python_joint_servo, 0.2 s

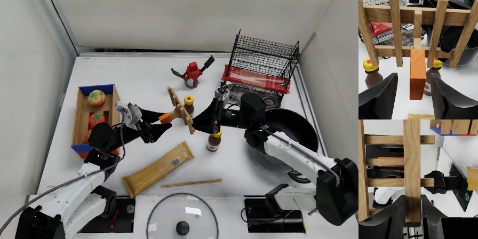R joints 30 73 41 21 -46 77, 226 -3 250, 23 96 -13, 5 -15 -99, 18. L joints -22 49 22 40 41 -12, 232 88 260, 45 -88 17, -89 -44 8, 40. Camera -155 46 951, 49 -1 -87, 0 -100 1
right.servo_j([0.532, 1.268, 0.720, 0.362, -0.804, 1.343])
right.gripper.move(0.018)
left.servo_j([-0.380, 0.859, 0.375, 0.701, 0.711, -0.211])
left.gripper.move(0.040)

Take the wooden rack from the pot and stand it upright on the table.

right.servo_j([0.531, 1.270, 0.719, 0.364, -0.805, 1.345])
right.gripper.move(0.000)
left.servo_j([-0.390, 0.828, 0.388, 0.649, 0.696, -0.186])
